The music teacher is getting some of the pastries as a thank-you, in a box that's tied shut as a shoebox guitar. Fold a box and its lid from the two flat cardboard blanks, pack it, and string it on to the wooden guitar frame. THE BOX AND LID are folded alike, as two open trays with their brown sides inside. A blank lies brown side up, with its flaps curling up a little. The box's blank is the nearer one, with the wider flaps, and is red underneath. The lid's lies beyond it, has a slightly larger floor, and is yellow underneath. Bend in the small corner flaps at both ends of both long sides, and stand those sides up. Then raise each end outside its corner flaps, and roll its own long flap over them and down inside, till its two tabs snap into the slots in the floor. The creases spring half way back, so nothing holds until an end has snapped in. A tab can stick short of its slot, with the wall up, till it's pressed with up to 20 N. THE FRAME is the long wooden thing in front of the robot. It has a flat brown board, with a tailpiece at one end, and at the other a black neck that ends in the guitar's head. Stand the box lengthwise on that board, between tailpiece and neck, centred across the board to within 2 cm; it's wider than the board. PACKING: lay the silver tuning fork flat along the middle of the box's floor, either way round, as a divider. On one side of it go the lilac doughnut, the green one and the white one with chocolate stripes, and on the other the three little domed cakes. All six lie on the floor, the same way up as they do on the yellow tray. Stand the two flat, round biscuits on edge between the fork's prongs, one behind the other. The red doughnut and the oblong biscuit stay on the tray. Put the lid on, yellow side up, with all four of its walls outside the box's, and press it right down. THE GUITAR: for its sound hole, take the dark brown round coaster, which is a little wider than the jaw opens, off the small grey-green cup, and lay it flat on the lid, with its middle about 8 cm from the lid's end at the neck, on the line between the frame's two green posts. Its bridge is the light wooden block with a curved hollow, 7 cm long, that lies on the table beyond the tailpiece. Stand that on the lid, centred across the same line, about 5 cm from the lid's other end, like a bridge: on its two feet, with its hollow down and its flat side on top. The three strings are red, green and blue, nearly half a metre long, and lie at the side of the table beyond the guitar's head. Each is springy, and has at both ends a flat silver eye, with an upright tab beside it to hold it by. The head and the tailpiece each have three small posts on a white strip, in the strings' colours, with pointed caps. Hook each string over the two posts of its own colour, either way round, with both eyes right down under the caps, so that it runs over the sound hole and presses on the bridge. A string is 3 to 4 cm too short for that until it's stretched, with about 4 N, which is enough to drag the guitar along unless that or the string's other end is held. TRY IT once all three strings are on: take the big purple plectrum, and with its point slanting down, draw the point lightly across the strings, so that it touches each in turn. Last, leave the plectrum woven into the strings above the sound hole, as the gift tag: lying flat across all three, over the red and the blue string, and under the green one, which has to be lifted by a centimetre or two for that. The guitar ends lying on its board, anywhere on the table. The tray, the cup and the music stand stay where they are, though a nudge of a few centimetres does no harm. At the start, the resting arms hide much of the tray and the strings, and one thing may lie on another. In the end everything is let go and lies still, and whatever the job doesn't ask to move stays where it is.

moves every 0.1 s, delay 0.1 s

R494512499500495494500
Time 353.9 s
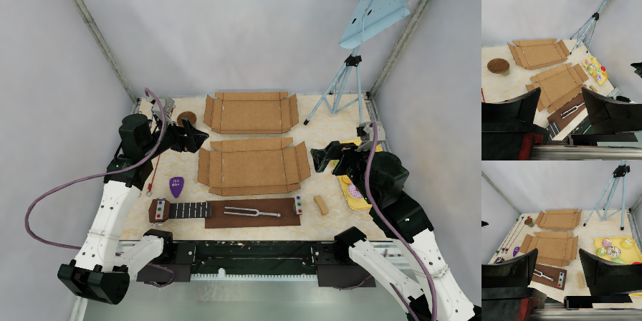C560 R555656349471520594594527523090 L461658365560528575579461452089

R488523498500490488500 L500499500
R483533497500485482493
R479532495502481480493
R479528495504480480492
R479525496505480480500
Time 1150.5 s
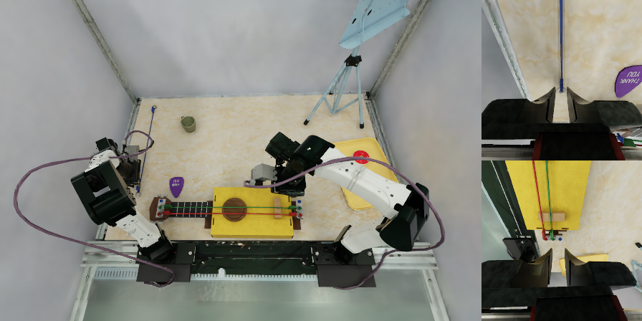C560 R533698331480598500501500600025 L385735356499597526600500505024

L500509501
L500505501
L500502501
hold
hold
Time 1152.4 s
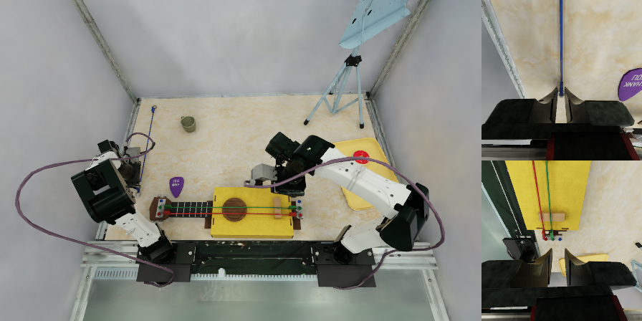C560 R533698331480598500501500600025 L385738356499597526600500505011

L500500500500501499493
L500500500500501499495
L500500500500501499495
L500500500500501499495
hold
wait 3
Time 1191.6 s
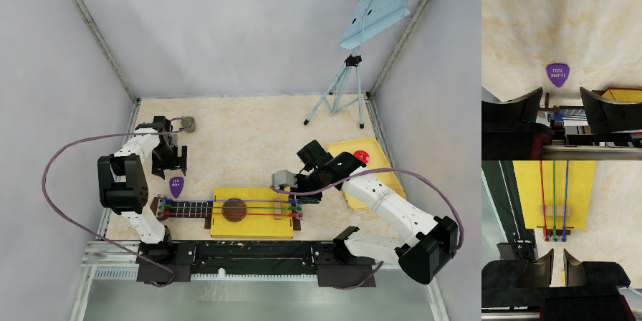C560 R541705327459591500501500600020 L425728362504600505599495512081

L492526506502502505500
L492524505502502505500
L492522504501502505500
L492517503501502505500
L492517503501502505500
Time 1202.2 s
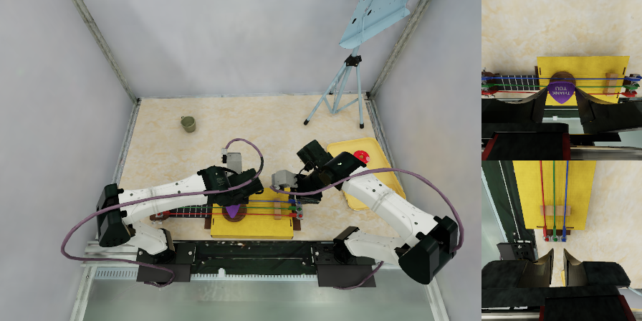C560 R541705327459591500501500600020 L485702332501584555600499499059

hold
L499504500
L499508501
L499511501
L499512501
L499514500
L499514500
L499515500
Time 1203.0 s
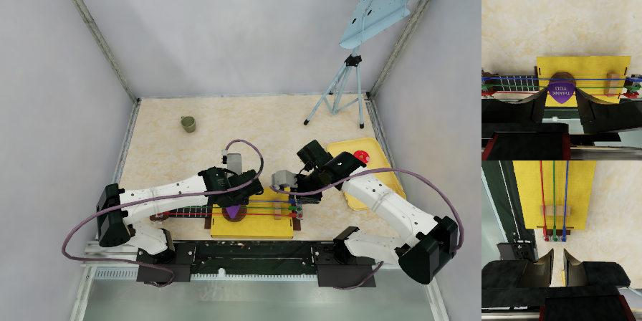C560 R541705327459591500501500600020 L485704332501584555600499499059

L498516500
L499514500
L499511500
L499508501
L499507501
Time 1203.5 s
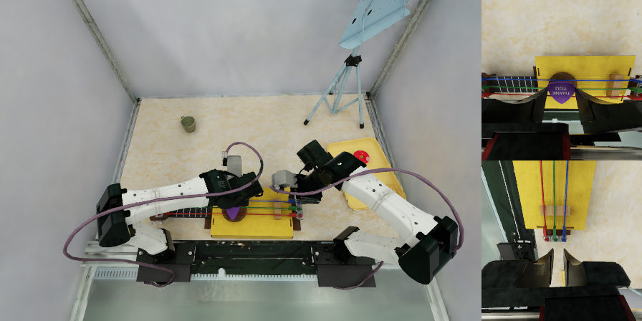C560 R541705327459591500501500600020 L485707332501584555600499499059

L498507500
L498507500
L498507500
L497507500
L498507500
L497507500
L498507500
L498507500
L498507500
L498507500
L496510499
L496512499
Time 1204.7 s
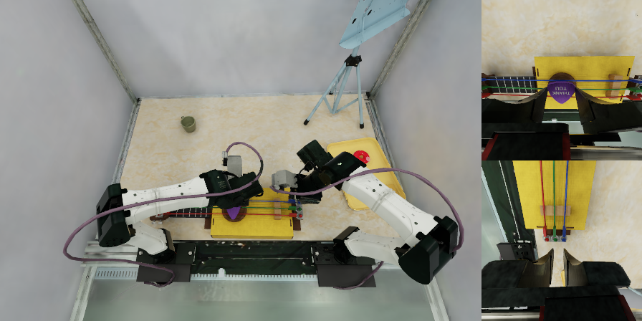C560 R541705327459591500501500600020 L485707332501583555600499499059

L496509499
L499504500
hold
L502497501
L503494501
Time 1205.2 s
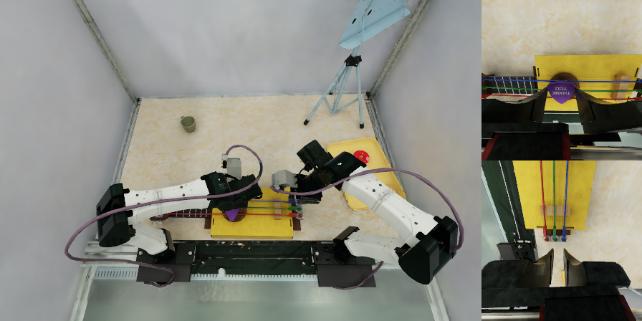C560 R541705327459591500501500600020 L484710331500584555600500499059

L503494501
L503494501
L502494502
L502494502
L502494502
L502494501
L502494501
L502495501
L502495501
L502495501
L502495501
L501495501
L501496501
L501496501
L500497500
L500497500
L500497500
L500497500
L500497500
L500497500
L500498501
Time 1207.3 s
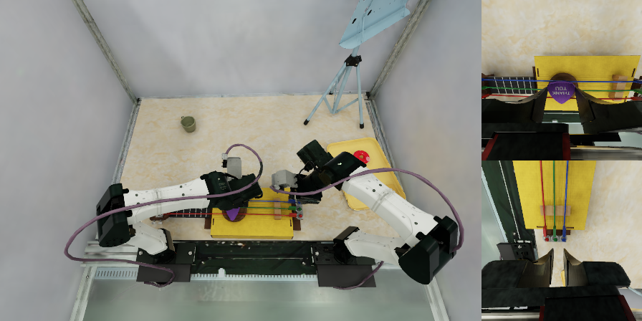C560 R541705327459591500501500600020 L485709332501583555600500499059

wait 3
L501499506
L501499513
L501499520
L501501524
L504502524
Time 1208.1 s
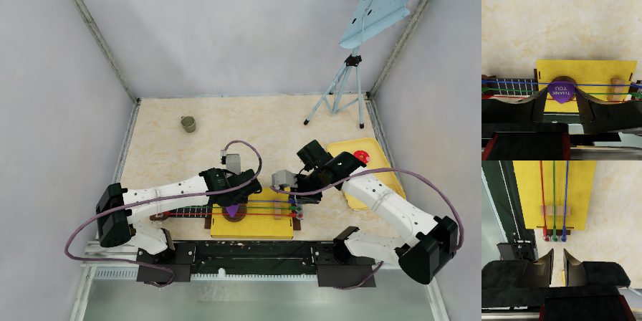C560 R541705327459591500501500600020 L484708335500583556600500501059

L506503523500503499490
L507503523500503499490
L507502523499504499490
L508502523499504498490
L508502524499503498490
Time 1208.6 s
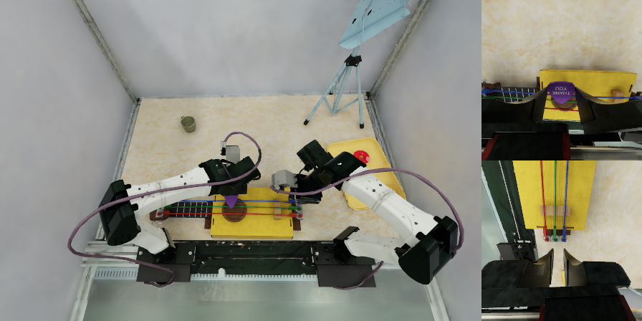C560 R541705327459591500501500600020 L483708343498583556600501502059

R485502499503500504500 L508502522500503498490
R470504499505499508500 L509503519499504498490
R467505499506500509500 L509502515499504497490
R462509498507500511500 L508503513495503497490
R459510499507503512500 L508504512492503497490
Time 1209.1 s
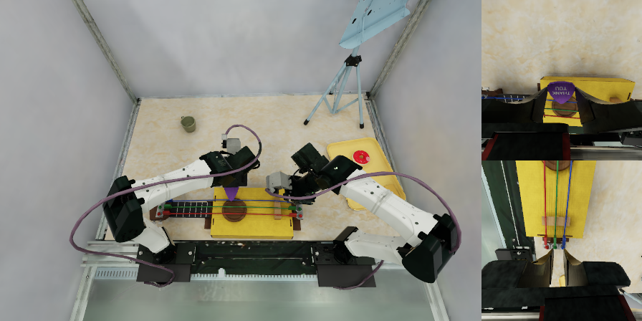C560 R534706327453588502498496600020 L483708350498583555600502501059

R466508501507503510500 L508504510492503497490
R462507503508504511500 L505507505488503498490
R462506505509505511500 L504509500485504499490
R467506504508504510500 L503508499486504499490
R469505505508504510500 L502509498486504500490
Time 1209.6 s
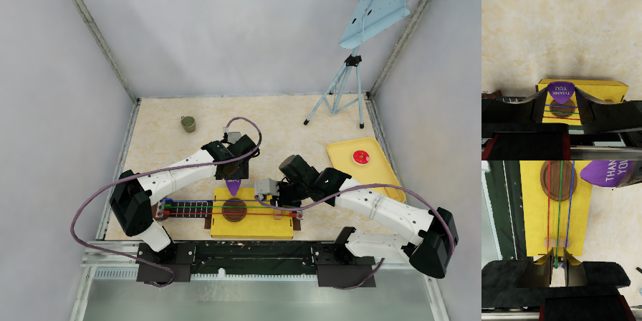C560 R521708325443582507497490599020 L485708354499587548600500502059

R473505507507505509500 L501509495486504500490
R475506506506504508500 L502507496487503499490
R477507504505503506500 L501507496488503499490
R481506504505503506500 L500507495490503499490
R486505503504503504500 L501506495492503499490
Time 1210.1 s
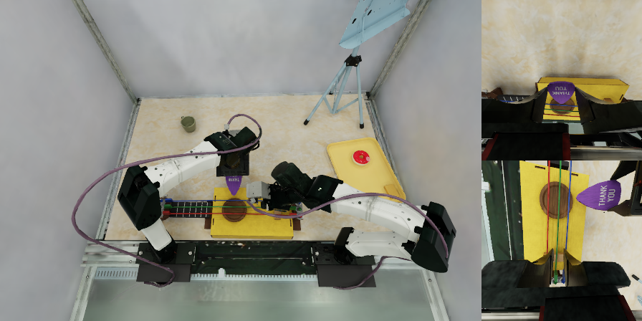C560 R513709325436576512499484599020 L485709355499592538600500502059

R491505503503503503500 L501507498487503499490
R494504503502503502500 L502508500481503499490
R497505503502503501500 L502509501481503499490
R498505502502503501500 L500511497478503499490
R498506501502503501500 L498511492475504499490
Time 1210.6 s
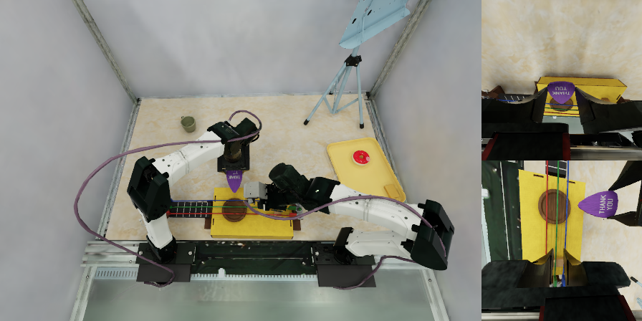C560 R510709326434574514500482598020 L485711358499596527600500502059

R499506501 L500507492479504498490
R499506500 L499506491485503498490
R499505500 L498505487489504499490
R499504500 L500502488492503498490
R499505500 L501502492494503498490
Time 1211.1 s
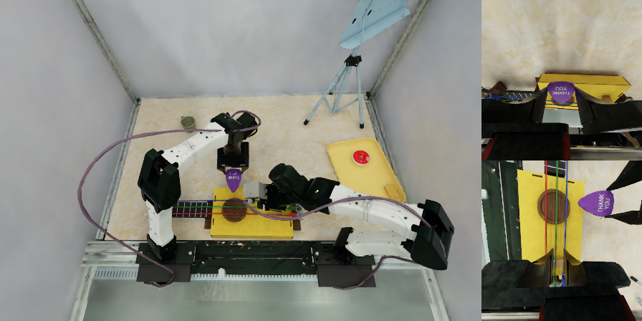C560 R510709326434574514501481598020 L485712358498599512600502502059

R499505500 L502502493495502498490
R499505500 L502502494495502498490
R499505500 L502502495496502498490
R499505500 L503502495496502498490
R499503500 L503503495496502498490
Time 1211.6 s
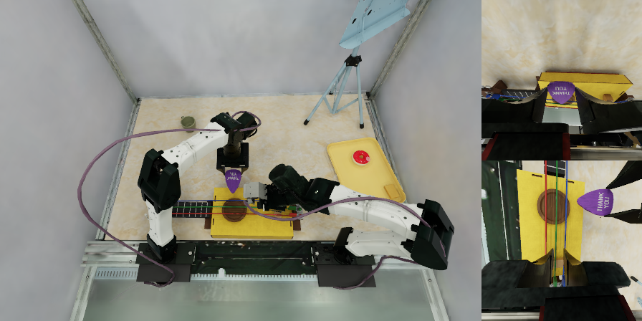C560 R510710326434574515501481598020 L484712357498599511600502501059

L503503495496502497490
R499498502 L503503495496502497490
R500498501 L503503495496502497490
R500499501 L503503495496502498490
L502503495496502498490
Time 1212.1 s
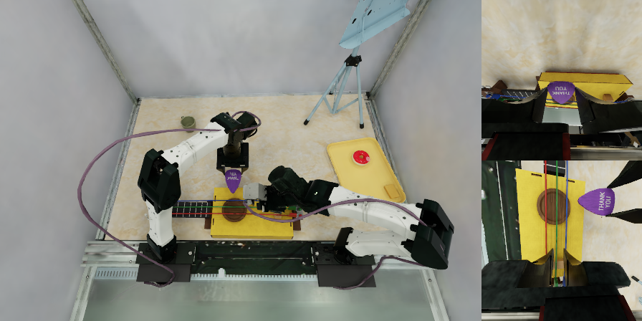C560 R510711326434573516502481598020 L484712357498599511600502501059

L502503496496502498490
L501503496496502498490
L501503496497502498490
L501503497497501499490
L501503497497501499490
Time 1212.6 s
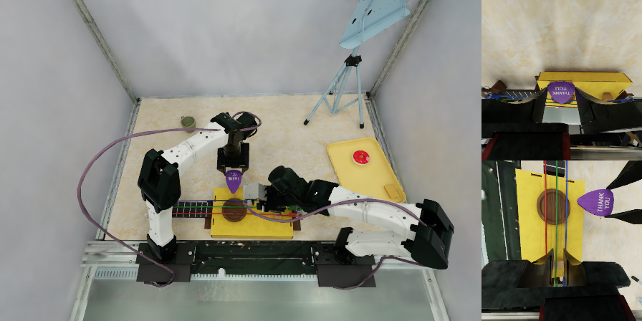C560 R510711326434573516502481598020 L485712357499600510600501500059

L501503497497501499490
L500503497497501499490
L501503497497501499490
L501503497497501499490
L501503497497501499490
L501503497497501499490
R500507499 L500503497497501499490
R500512498 L500503497
R501515498 L500503498
R499512498 L499502499
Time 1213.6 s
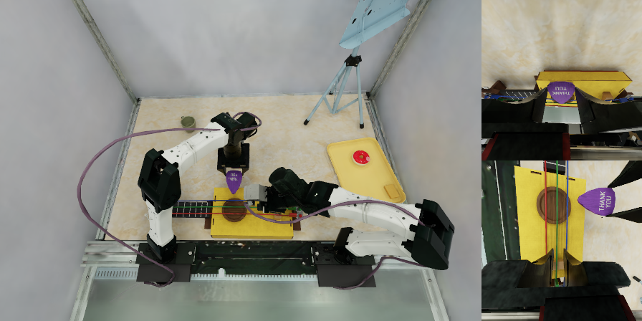C560 R510713325434573516502481598020 L485712357500600509600500499059

R497508500 L499502499
R496507500 L499502499
R496507500 L499502499
R497509500 L499502499
R497510499 L499502499
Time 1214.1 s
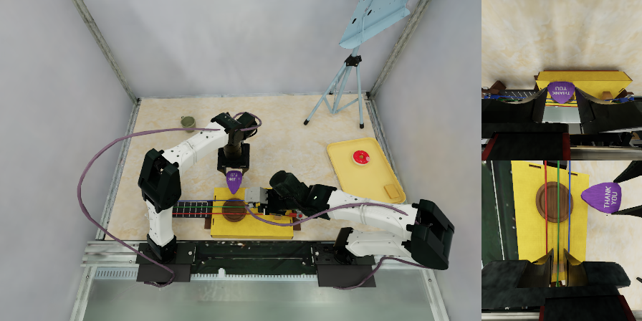C560 R510716325433573517503480598020 L485712356500600508600500499059

R498510499 L498501499
R498507499 L498501499
R498505499 L498501499
R498503499 L499501499
R498503499 L499501499
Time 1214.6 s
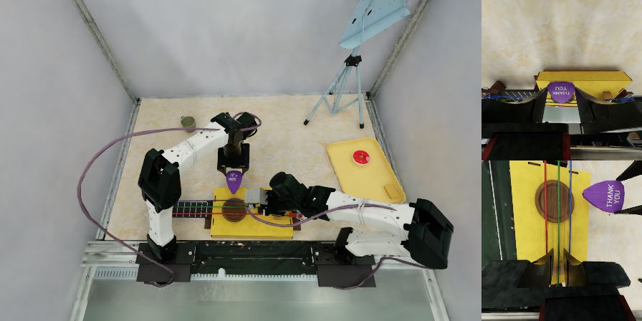C560 R510718325433572517503480598020 L485712356501600508600499499059

R499504499 L499501499
R499504499
R499504498
R499504499
R499504499
R499504498
R499504498
R499504499
R499504499
R499506498498498497500
R498507498498498497500
R498507498498498497500
R498503499499498498500
R498499499
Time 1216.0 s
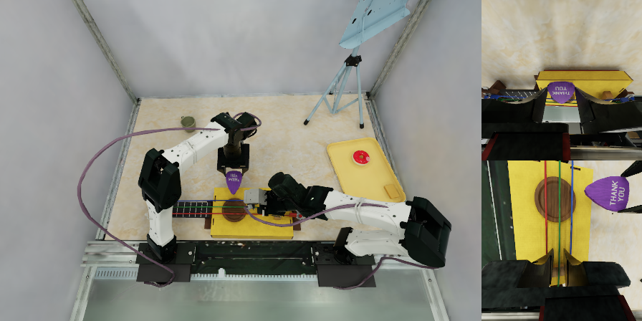C560 R510719325434574516503481598020 L485713356500600507600500499059

R499497500501499500500
R499497500
R499497500
R499497500
R499497499
R499497499
R499498499
R499498500
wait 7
R499498500500500500490
R498498500500500501490
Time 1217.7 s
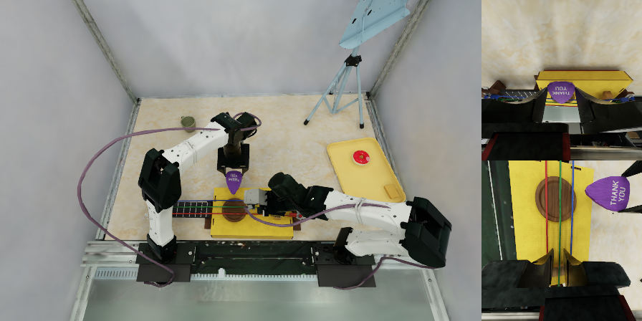C560 R510719325434574516502481598019 L485713356500600507600500499059

R498498501500500501492
R498498501
R498498501
R498498501
R498498501500500501490
R498498501500500501490
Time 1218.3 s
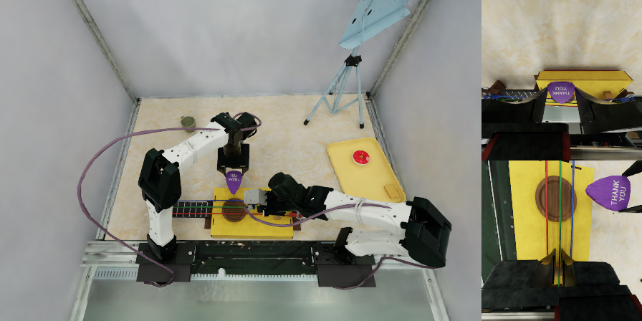C560 R510719325435574516502481598007 L485713356500600507600500499059

R498498500
R498498500
R498498500
R498498500
R498498500
R498498500
R498498500
R498498500
R498498500
R498498500
R498498500
R498498500
R498499500
R498499500
R498499500
R498499500
R498499500
R498494500
R498490500
R499486500
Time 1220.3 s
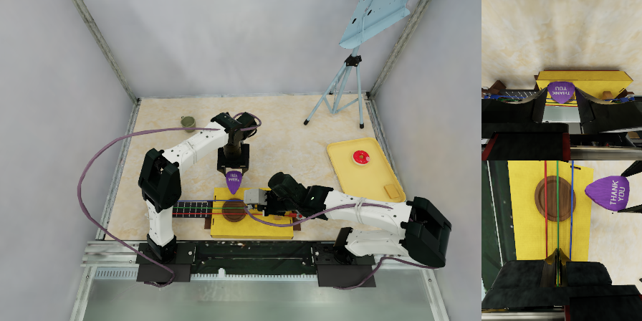C560 R510719325435574516502481598003 L485713356500600507600500499059

R498483500
R498485500
R498488501
R497486502502500503498
R497482502502500503498
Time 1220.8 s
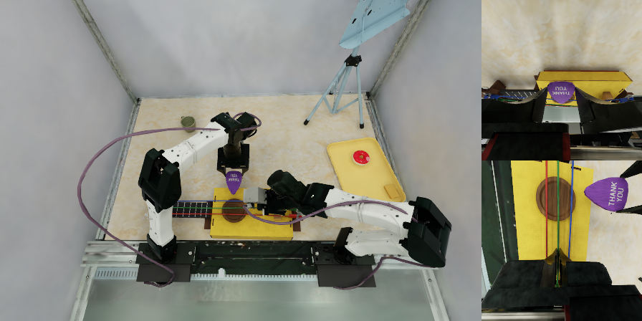C560 R511717325436576514501482598003 L485713356500600507600500499059

R497482502502500503498
R496484503503500504498
R496486503503500504498
R495486504503500505498
R495486504503500505498
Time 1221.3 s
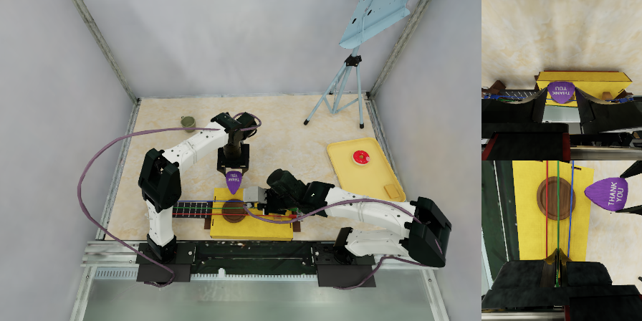C560 R511716324437577513501484599003 L485713356500600507600500499059

R495487504503500505498
R495487504504501505498
R495487504504501505498
R496487504504501505498
R496487504504501505498
R496487504504501504498
R496487504504500504498
R495488504504500504498
R495487504504500504498
R495487504504501504498
R495488504503501504498
R495488504504501504498
R495487504504500504498
R495488504504500504498
R495488504504500504498
R495488504504501504498
R495488504504501504498 L500501492
R495490504504501504498 L501502485500501500490
R495491504504500504498 L502502479
R495492504504500504498 L506496479503502497490
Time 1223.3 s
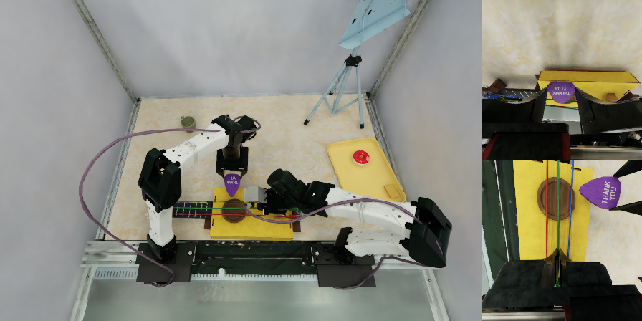C560 R511715324437577513501484599003 L483716353497600503600503499059

R495492504504500504498 L509493485507501495490
R495493504504500504498 L510494493509500494490
R495494504504501504498 L510494500508499495490
R495494504503501504498 L510494504507499495490
R495493504504501504498 L509492499505499496490
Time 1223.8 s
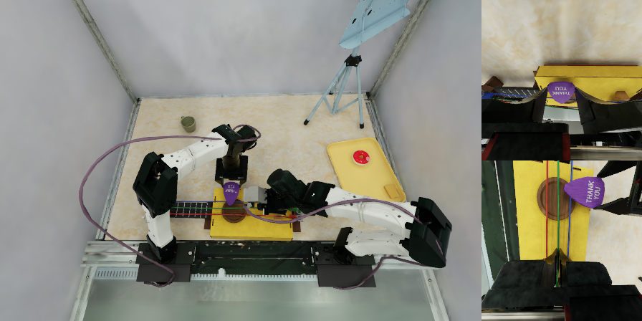C560 R511715324437577513501484599003 L483718347498600503600503497059

R495493504504500504498 L509492494505499496490
R495493504504500504498 L508491489504499496490
R495494504504500504498 L508490487504499496490
R495493504504501504498 L507489490504499496490
R495493504504501504498 L507487493500499497490
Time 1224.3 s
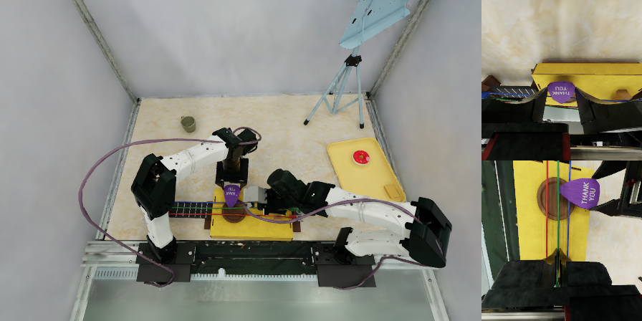C560 R511715324437577513501484599003 L483718344498600504600502497059

R495493504504501504498 L506485496497499497490
R495493504504500504498 L506483496495499497490
R495494504504500504498 L506483497495499498490
R495494504504500504498 L506487498496500498490
R496494504503500504498 L506490498497500498490
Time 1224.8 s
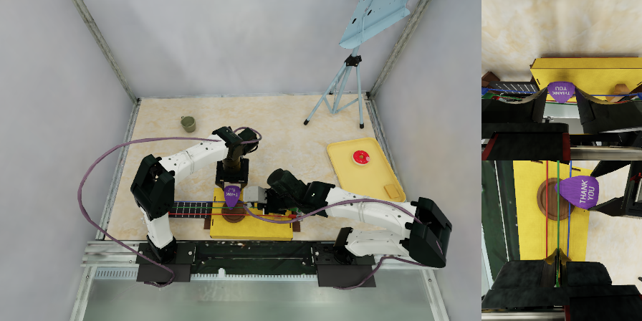C560 R511715324437576514501483599003 L484716343498600501600502497059

R497495503503501503498 L506490499498500497490
R497495503503500503498 L506490500499500497490
R497495503503500503498 L506492500500500497490
R497495503503500503498 L506494500501500497490
R497495503503500503498 L506494500501500497490
R497495503503500503498 L506494500501500497490
R497495503503500503498 L505494499
R497495503503500503498 L505494499
R497495503503500503498 L505494499
R497495503503500503498 L505494499
R497496503503500503498 L505494499
R497497503502500503498 L504494499
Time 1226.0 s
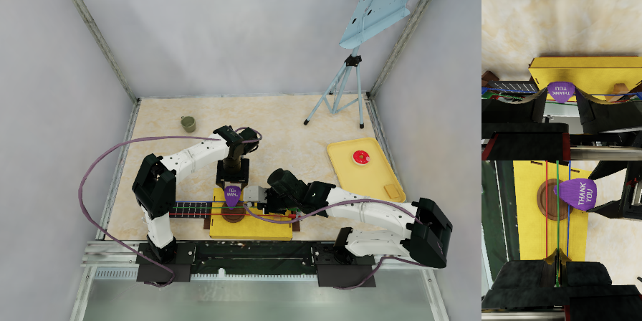C560 R511714325436575514502483598003 L484716343498600499600502497059

R498498502 L503494500
L503495501
L502494501
L502494501
L502494501
L502495501
L502494502
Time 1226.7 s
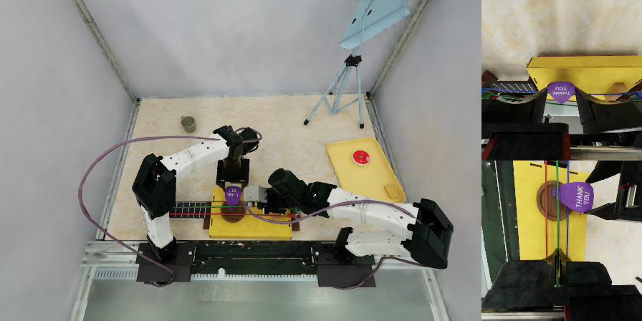C560 R510714325435574515502482598003 L485716342499600499600501497059

L502495502
L502495502
L502495501
L502495502
L502495502
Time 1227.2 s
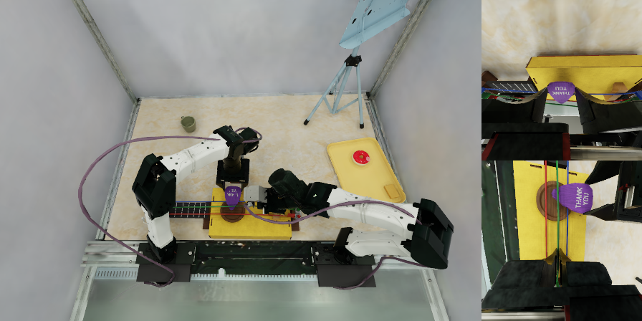C560 R510714325434574515502481598003 L485716342499600499600501497059

L502490502501499499490
L502486501500499499490
L502486502
L501490501
L501494500
R501503499 L501495500
R501503499 L501498500
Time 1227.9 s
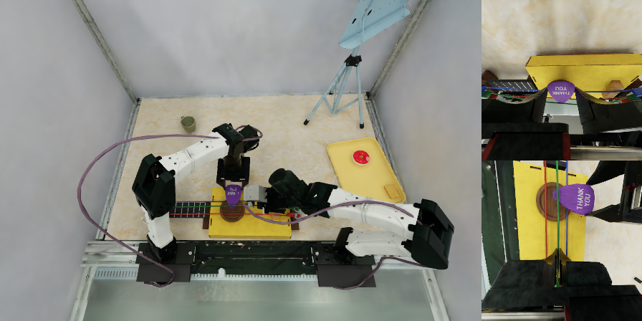C560 R510713325433573516502480598003 L485714343500600499600500497059

R501503499 L501501500501500499490
R501503499 L502504500502500499490
R501503499 L501504499
R501503499 L500503499
R501502500
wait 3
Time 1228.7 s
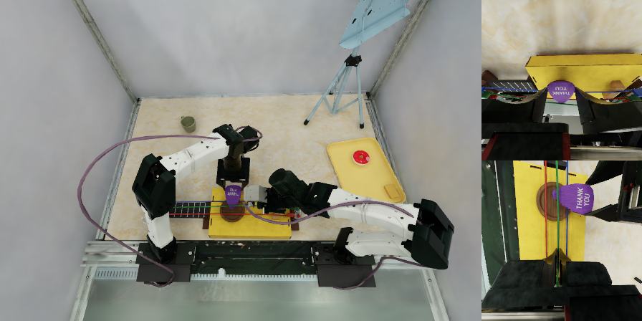C560 R510713325433573516502481598003 L485714343500600499600500497059

hold
L500499501
L500498502
hold
hold
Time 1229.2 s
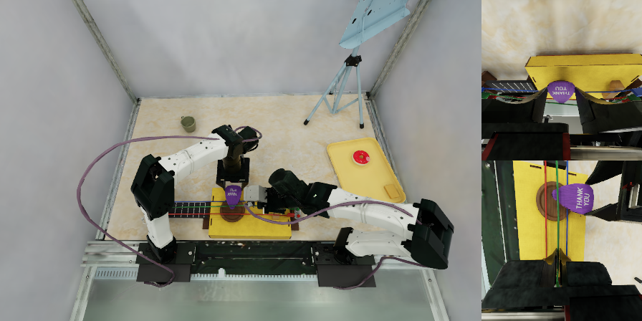C560 R510714325434573516502481598003 L485715343500600500600500497059

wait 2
L500500495
L500500491499500500490
L499501487498500500490
L500500485
L500500488498500500490
L501501489
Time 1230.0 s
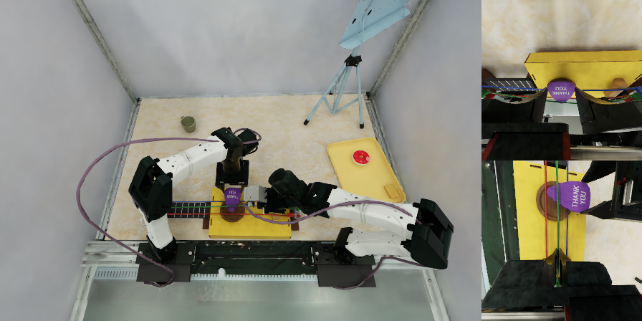C560 R510714325434573516502481598003 L484715340500600499600500498059

L501502490
L501503490
L501503489
L502503490
L502503491
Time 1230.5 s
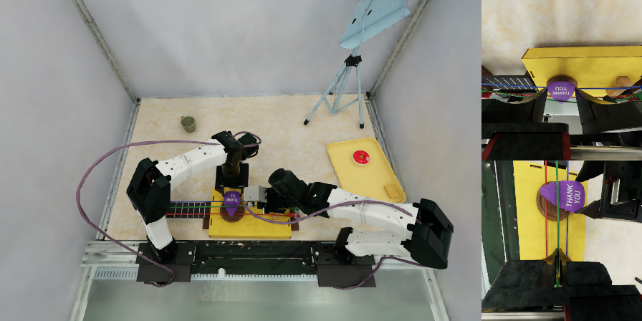C560 R510714325434573515502481598003 L484715337499600499600501498059

L502502494
L502501497
L502501498
L501501497
L501500497
